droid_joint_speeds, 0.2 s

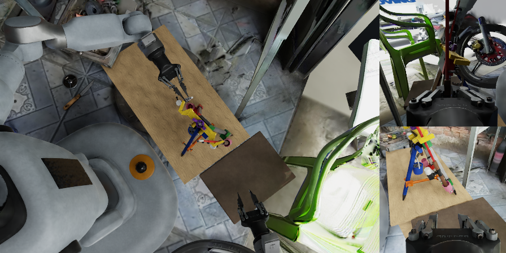R joints 23 21 -109 80 63 26 -38, 434 -297 339, 28 73 -62, 93 -36 0, 39. L joints 30 -45 24 -65 -42 -24 71, 463 94 382, 0 -97 -26, -99 3 -11, 14. Camera 279 -181 1424, 13 17 -98, 81 -58 0

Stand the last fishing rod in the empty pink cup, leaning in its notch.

[0.00, 0.00, 0.00, 0.00, 0.00, 0.00, 0.00, 0.61, 0.05, -0.06, -0.01, 0.04, -0.06, -0.09, 0.01, 1.00]
